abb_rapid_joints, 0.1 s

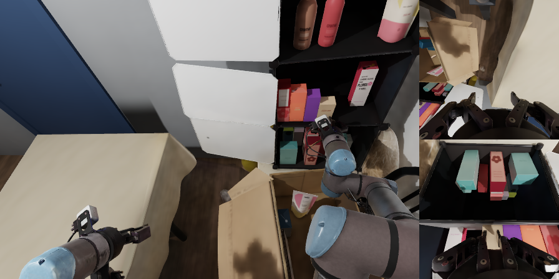R joints 69 -50 94 -201 -79 -4, 845 -368 364, 92 -14 -38, 15 99 0, 27. L joints 73 -126 111 -103 -81 -16, 377 316 590, 51 1 -86, -3 100 -1, 88. Camera 160 -42 1254, 59 15 -79, -1 -98 -20
T_ROB_R: MoveAbsJ [69.3,-49.7,94.4,-201.5,-78.9,-4.1], vmax, fine, tool0;
T_ROB_R: g_MoveTo 26.5;
T_ROB_L: MoveAbsJ [72.6,-126.3,111.2,-103.5,-80.8,-16.4], vmax, fine, tool0;
T_ROB_L: g_MoveTo 87.6;

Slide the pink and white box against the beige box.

T_ROB_R: MoveAbsJ [66.8,-53.2,95.3,-197.1,-77.5,-4.8], vmax, fine, tool0;
T_ROB_R: g_MoveTo 43.9;
